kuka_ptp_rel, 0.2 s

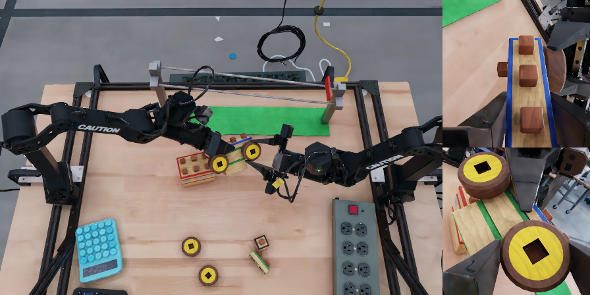R joints -3 88 24 52 20 -26, 78 -67 144, 39 90 -20, 83 -24 50, 51. L joints 19 98 54 11 21 -45, 93 -2 143, -9 -87 -49, -56 -37 74, 31. Camera -304 2 1023, 41 1 -91, 0 -100 -1

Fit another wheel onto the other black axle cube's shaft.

R: PTP_REL {A1 1.66, A2 -2.86, A3 1.33, A4 -5.54, A5 2.31, A6 0.46}
R: GRIP(11.2)
L: PTP_REL {A1 -0.43, A2 -0.22, A3 0.36, A4 -0.43, A5 -0.32, A6 -0.23}
L: GRIP(0.0)
